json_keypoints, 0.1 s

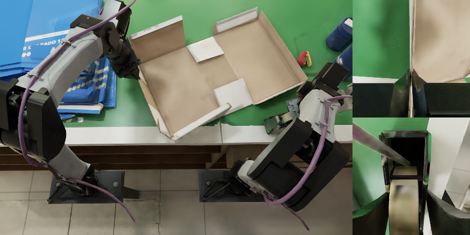R 197 -428 49, 9 -44 -90, -98 -19 -1, 49. L 323 78 109, 22 -17 -96, 38 -89 24, 2. Camera -50 -43 796, 32 0 -95, -1 -100 0
{"right": {"points": [186.0, -376.2, 156.4, 231.3, -421.7, 49.2, 163.3, -435.1, 48.6]}, "left": {"points": [296.9, 98.4, 224.0, 327.0, 68.6, 111.2, 318.8, 88.1, 106.0]}}

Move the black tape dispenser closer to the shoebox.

{"right": {"points": [190.1, -384.2, 151.2, 214.5, -440.2, 46.9, 186.9, -445.2, 46.9]}, "left": {"points": [297.3, 99.5, 222.4, 327.8, 72.4, 109.1, 319.8, 90.1, 104.5]}}
